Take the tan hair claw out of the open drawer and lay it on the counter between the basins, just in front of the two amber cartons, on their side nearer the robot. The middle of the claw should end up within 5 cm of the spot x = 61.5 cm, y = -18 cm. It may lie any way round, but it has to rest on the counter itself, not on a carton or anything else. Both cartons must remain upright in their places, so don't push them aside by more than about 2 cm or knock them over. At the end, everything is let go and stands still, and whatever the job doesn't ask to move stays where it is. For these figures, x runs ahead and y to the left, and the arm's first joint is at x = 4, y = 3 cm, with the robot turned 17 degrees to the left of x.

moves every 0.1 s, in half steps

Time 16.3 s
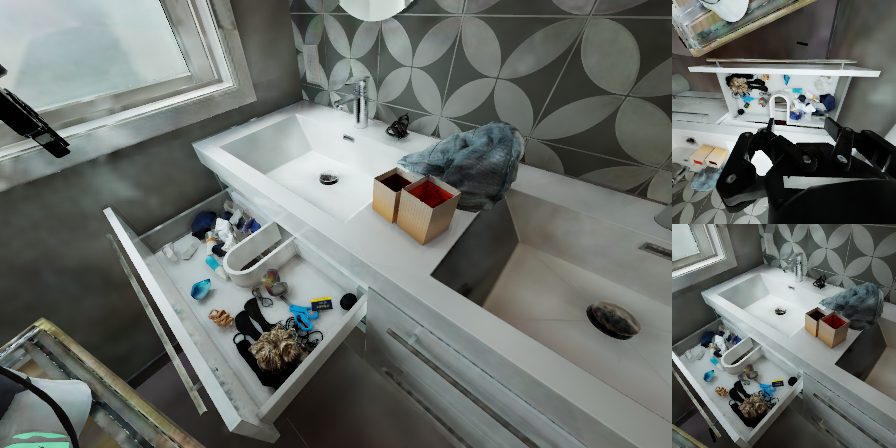C545 R380549350524597502429517568083e353461231

R519524496499514505500
R536546491495526512500
R537546493495528512500
R546556497496534516500
R547562498496540518500
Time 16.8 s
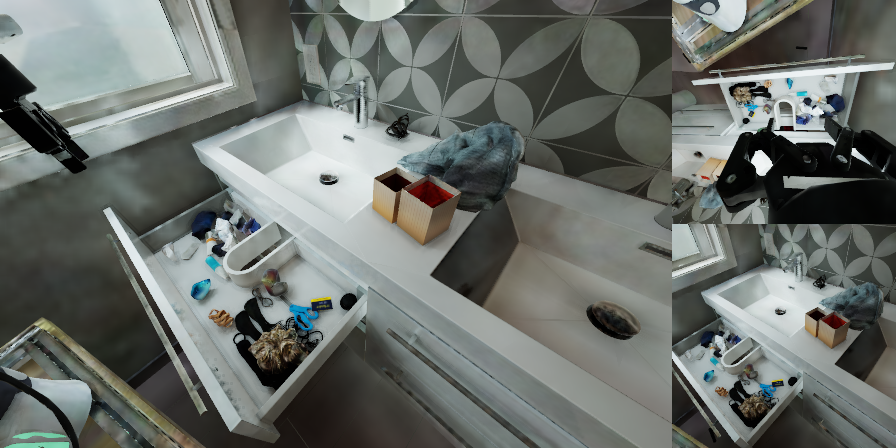C545 R385556348520598496437516576083e354459235

R538552502497534515500
R541558500497536515494
R545562498497540515494
R537550500498534513495
R542556497496538514500
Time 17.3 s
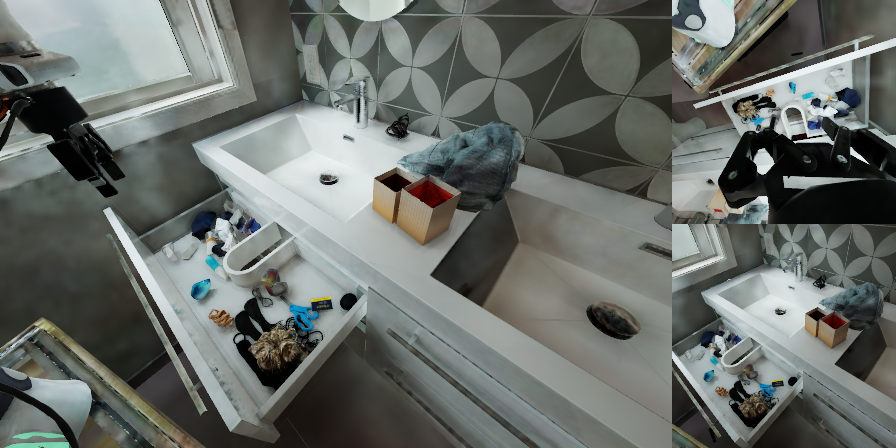C545 R393566346511599490453514587077e357455245

R545562498496542514500
R537552500497536511500
R540560498495538512493
R544566496495544512493
R536554498497536511494
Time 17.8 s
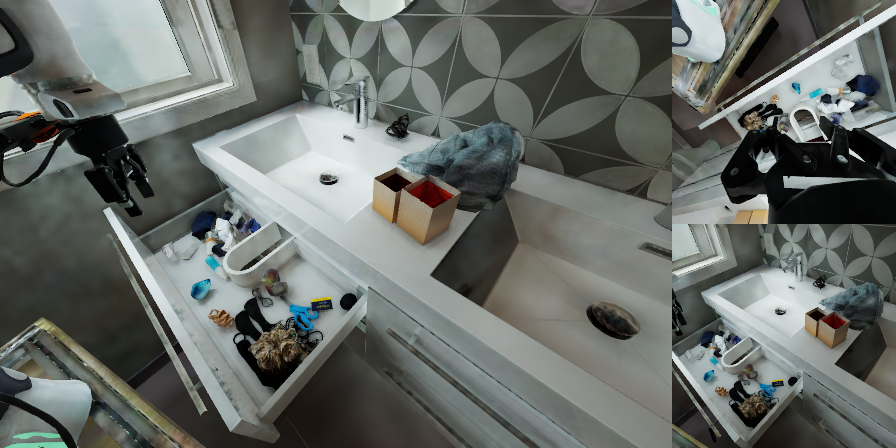C545 R401577344503599485472515595070e362452256

R539560496497540511500
R543566494494542510500
R535554496496536509500
R537562493495538507493
R542570492493542508493
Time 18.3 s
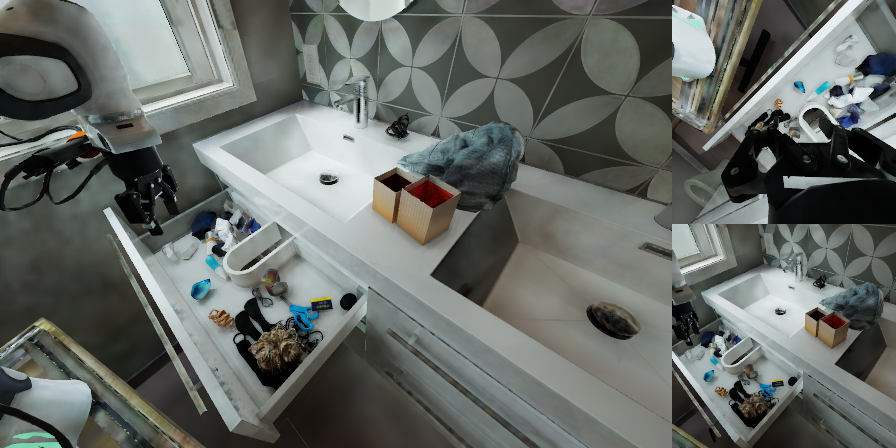C545 R407588342494598483493517598065e371451266

R536556495494536506494
R541564491491538505500
R545570490490542503500
R541558495492534502500
R542566492489536501494
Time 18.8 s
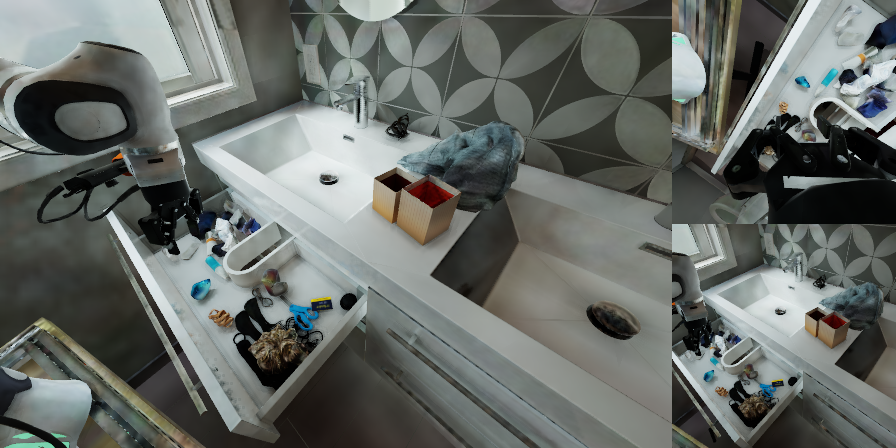C545 R413599338486597481515521596062e382452276

R542572490488540502494
R535560494489532501495
R535570489487534501500
R536576486484538500500
R531564489486532499500
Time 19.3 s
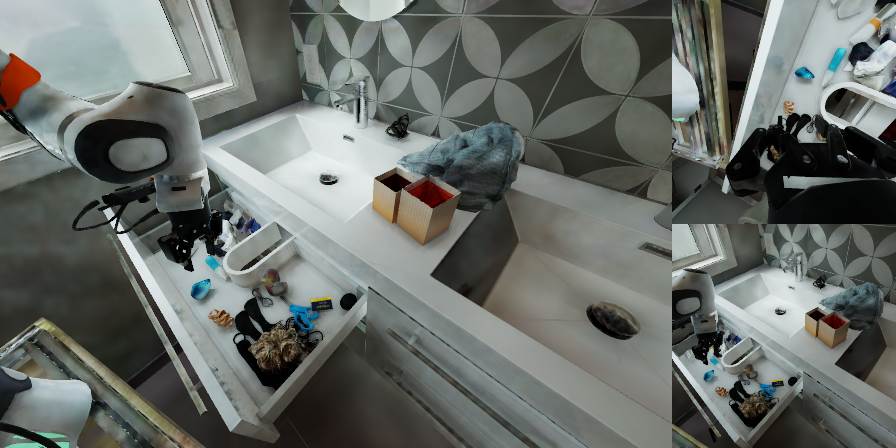C545 R417611335481595477535529589056e394456284

R529572486486534499500
R528572484485536497500
R526566485485532497500
R522562485489524497500
R516554488492514498500
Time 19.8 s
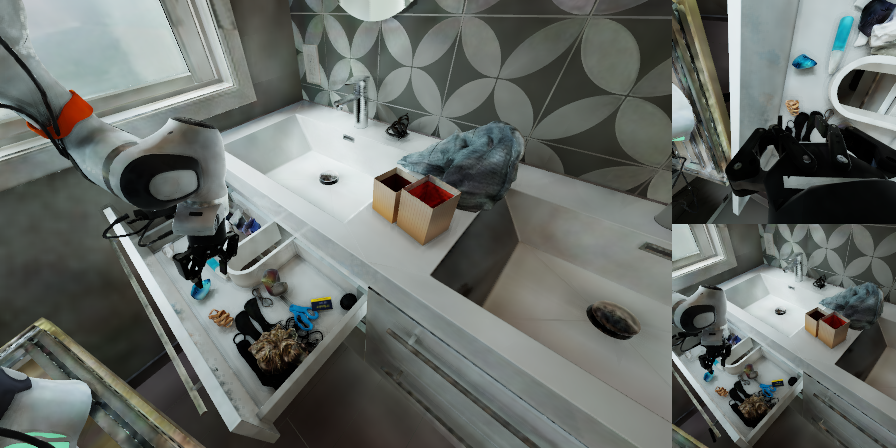C545 R419621331476593473550535579056e405461291

R513546490495510499500
R511538491496506498500
R512532493498504497500
R511526496497504495500
R511524496497504495500
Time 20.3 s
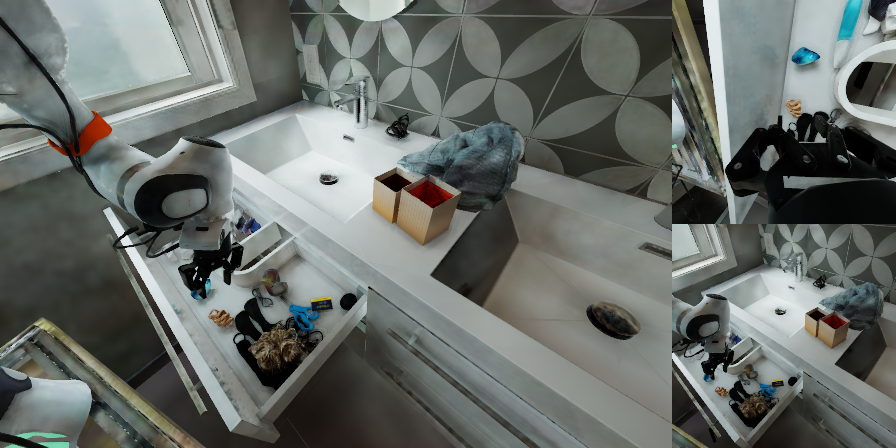C545 R420629328474593473553537576056e411465295

R511522496497504495500
R511522496
R511520496
R511514499
R512508500
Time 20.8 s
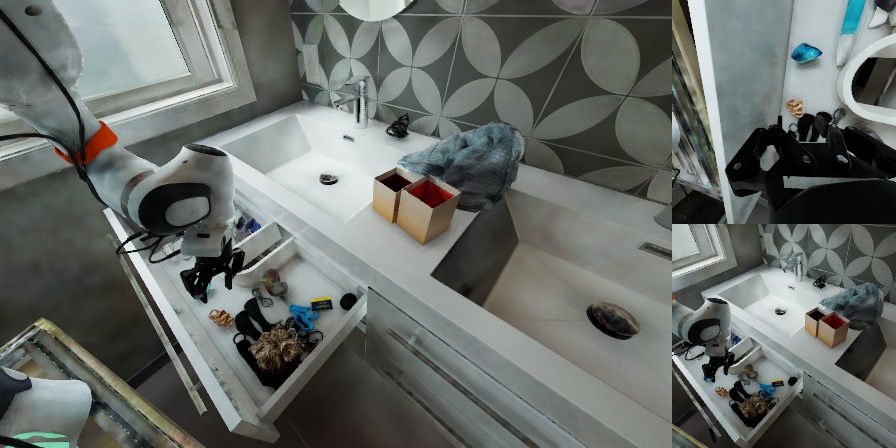C545 R419632327474593472554538575056e412467296

R513504502
R514502504
R509502504
R505502501
hold
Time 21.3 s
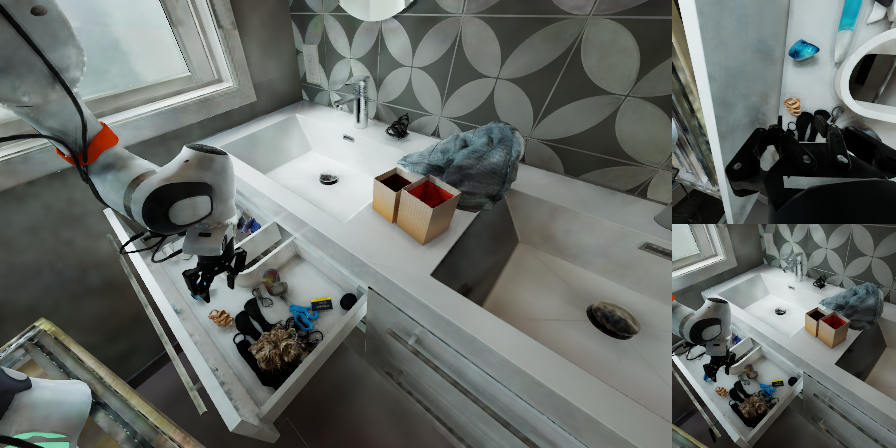C545 R421632327476593472555537575056e413467297

hold
hold
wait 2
R492528493498498504500
R485554486497498506500
R480570481497498506500
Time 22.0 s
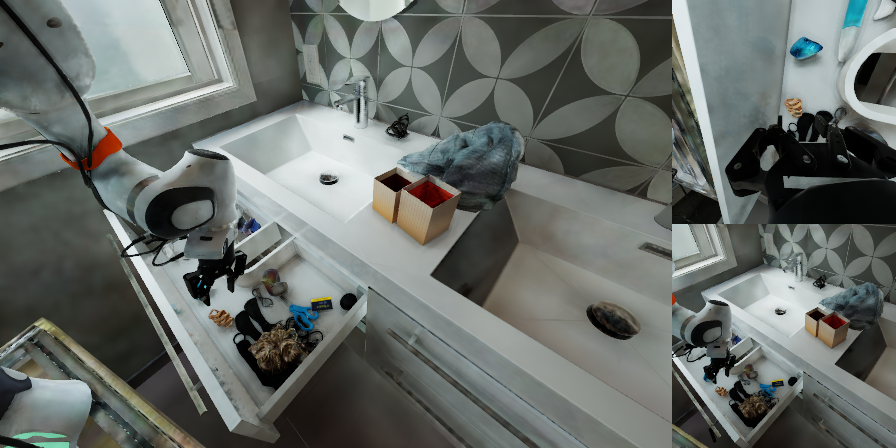C545 R420635326475592471554538575056e414469299

R482566485497498506500
R484560488
R489550493
R492542493
R492534493
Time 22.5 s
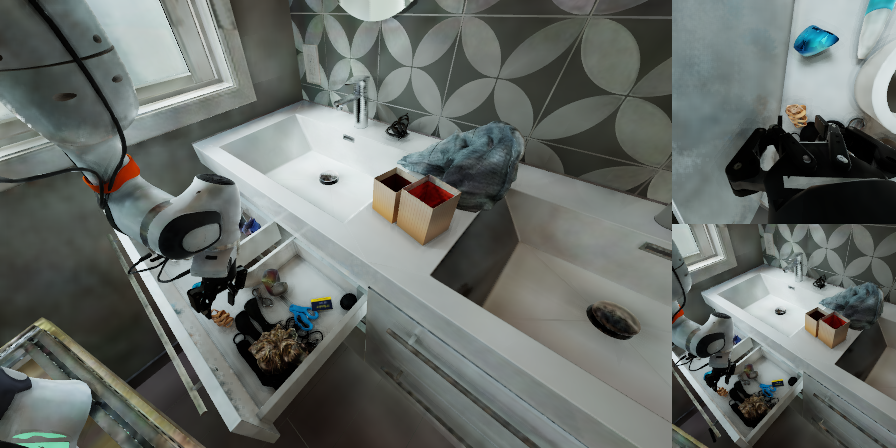C545 R417646323473591470552540575056e420477305

R494528494
R494522494
R495520496
R495518496
R495518496
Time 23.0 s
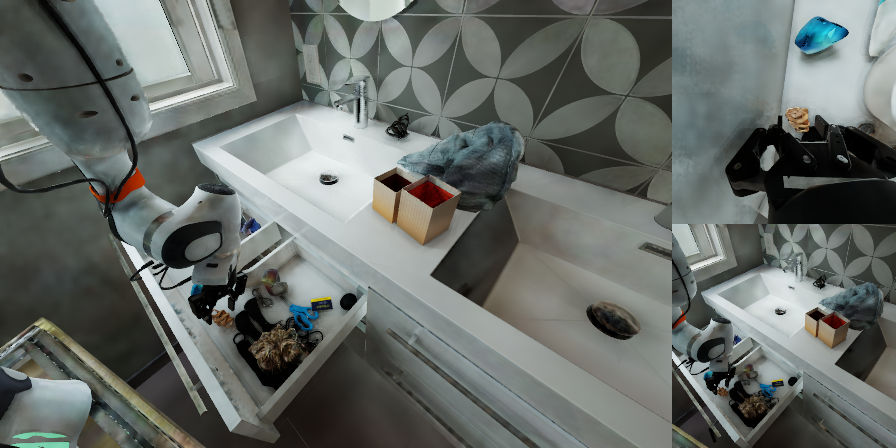C545 R416650322473591470552540575056e421480308

R496514498
R497508499500500500460
R500504500500500500460
R500500500500500500460
R500500500500500500460
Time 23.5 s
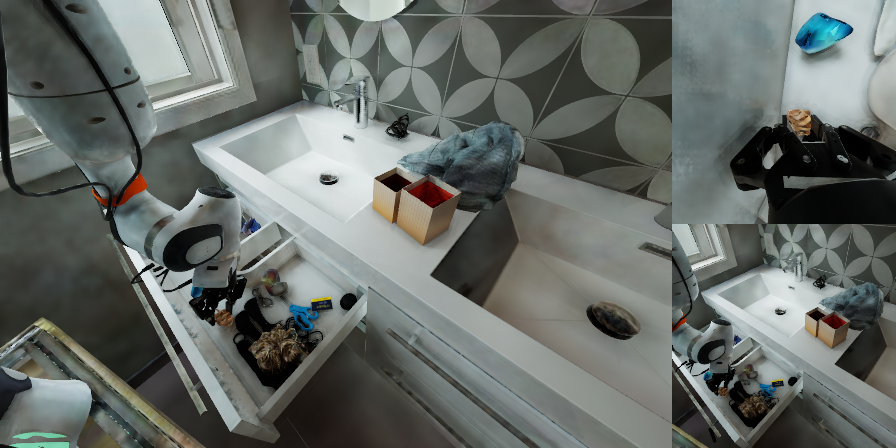C545 R416651321473591469552541575042e422482308

R500500500500500500460
R500500500500500500460
R500500500500500500460
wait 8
R509468508
R517438518
R529404523502496499490
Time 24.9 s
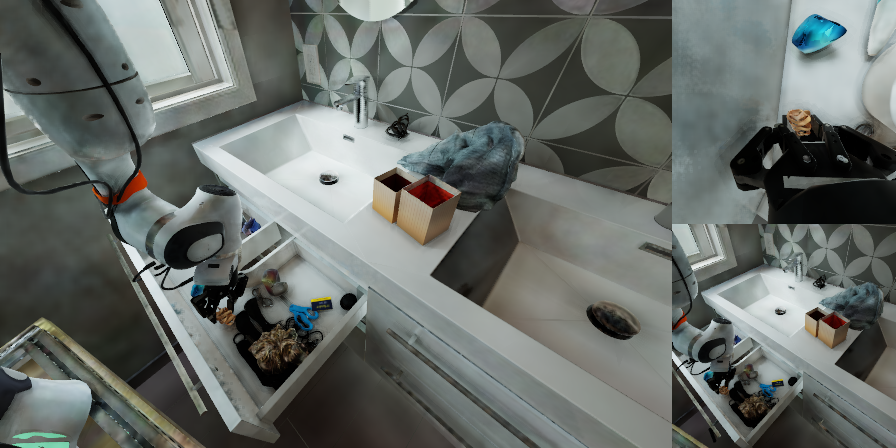C545 R417651322474592470552540575042e422481308

R534376524502492499490
R545356518504476500490
R550350511507462501490
R558352497508452502490
R563356485507446501490
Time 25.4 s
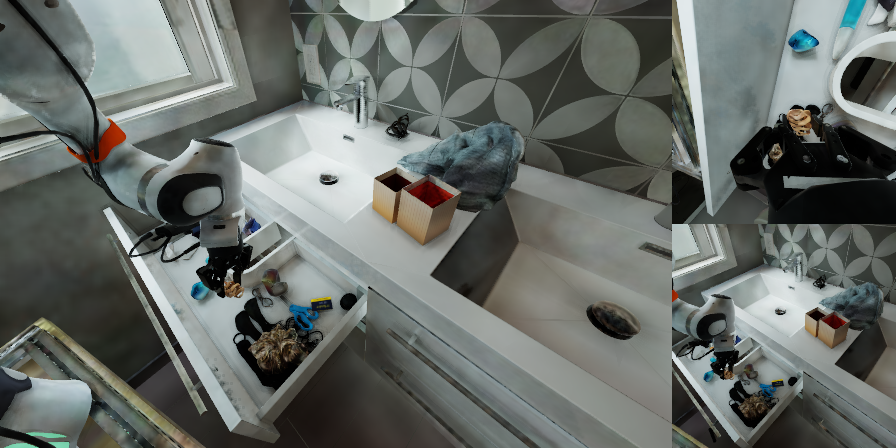C545 R428629330481593470540535584042e412467297

R570364474505444501490
R574372469504444500490
R578376467503442501490
R582380467501442502490
R585380468501442502490
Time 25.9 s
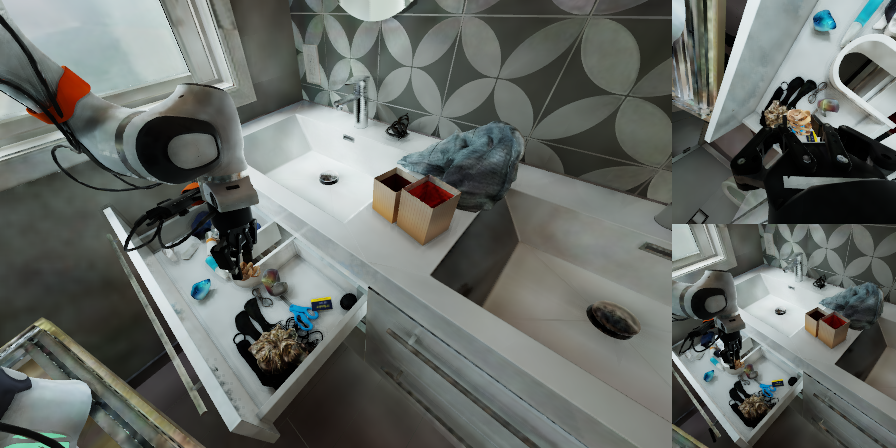C545 R445609328494595469510532594042e401458285

R589380470499442503490
R590380472497442502490
R590380472497442502490
R594384474495442503490
R597388477495440503490
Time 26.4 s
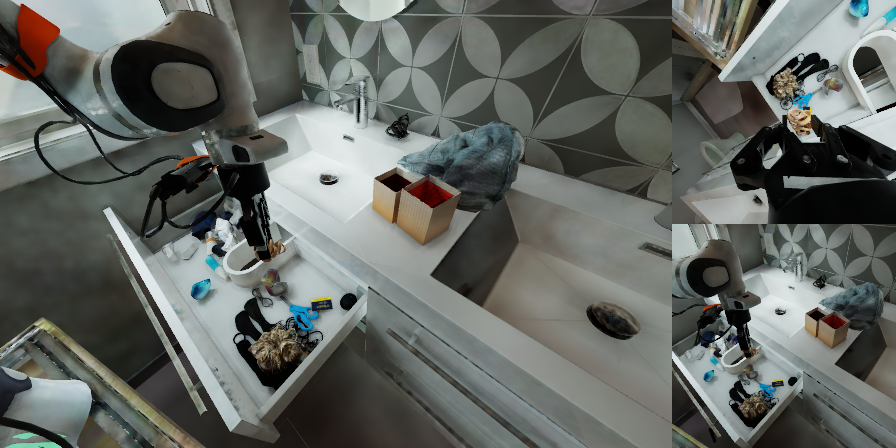C545 R464589325507595469479532592042e395454277

R594406479493446504490
R587422483493452504490
R580436487493456504490
R578448492493458504490
R583458496490458503490
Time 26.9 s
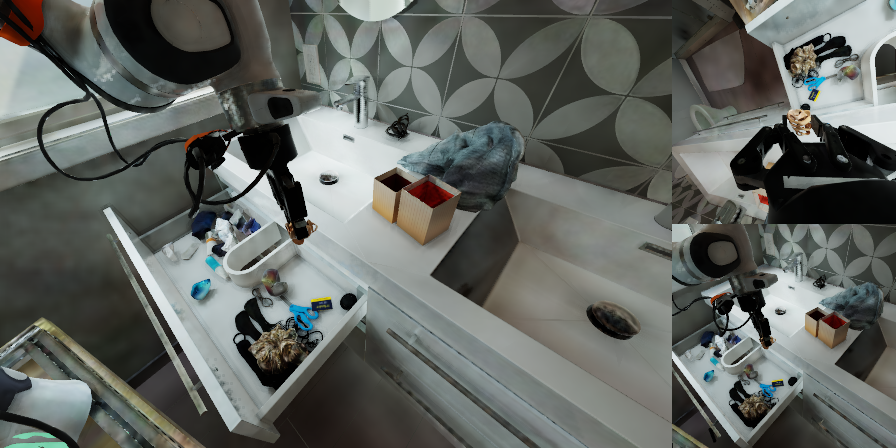C545 R482577324517594470455535582042e394453275

R585466500490460503490
R591480506490460506490
R595490510490460506490
R599498513491460505490
R598516515493464504490
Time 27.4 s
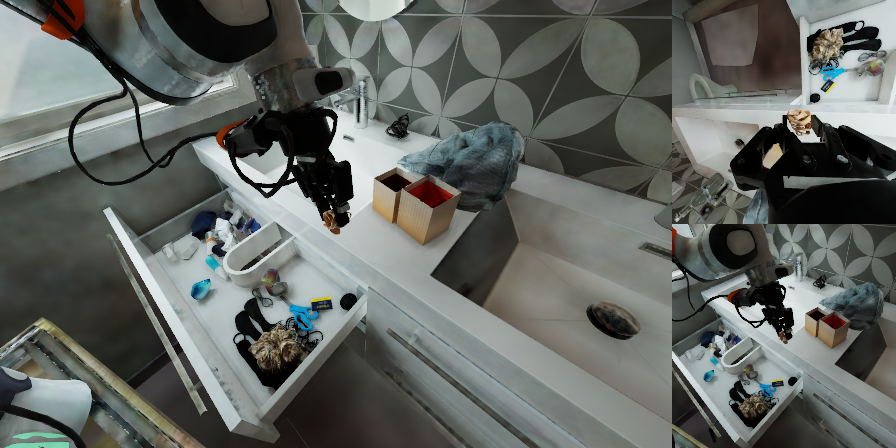C545 R496572324524592469440539570042e400455277

R593528518495470503490
R583536520495476503490
R563530517496480505490
R547532517498486504490
R533532513499490503490
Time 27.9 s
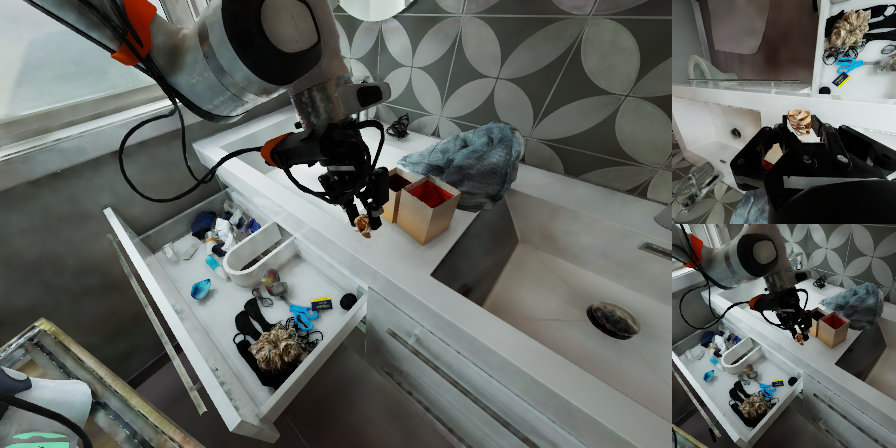C545 R510579327528591469433541561042e410460282

R525530511499492503490
R519528510500492504490
R517522509502494503490
R515518510501494502490
R514516508501494502490
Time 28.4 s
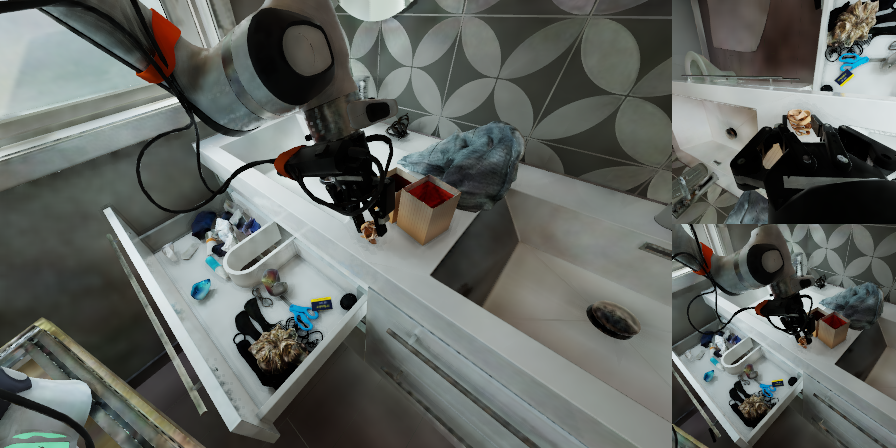C545 R513584328528591470431541560042e414463284

R513516506
R513516506
R510510506
R508506507
R506502506
